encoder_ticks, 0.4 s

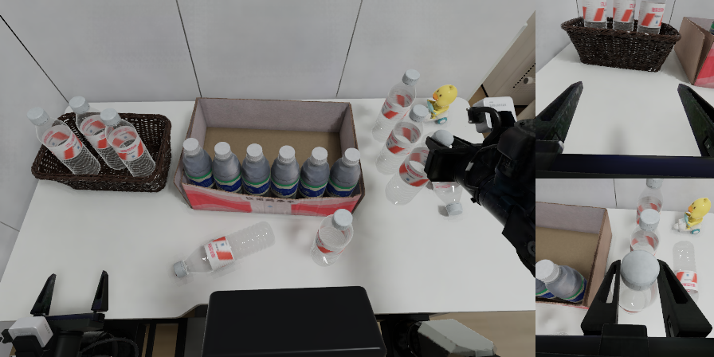R joints 3 73 -67 25 1 1, 295 -313 274, 89 4 -46, 5 -100 0, 32. L joints 1 2 -3 6 1 -2, 120 336 113, 100 2 -2, 2 -100 6, 92. Camera -16 -10 708, 49 -1 -87, -3 -100 0
2086,2879,1285,2330,2055,2055,32,2060,2071,2011,2111,2058,2020,92

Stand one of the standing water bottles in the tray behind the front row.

2172,3032,927,2460,2047,2059,0,2060,2071,2011,2111,2058,2020,92
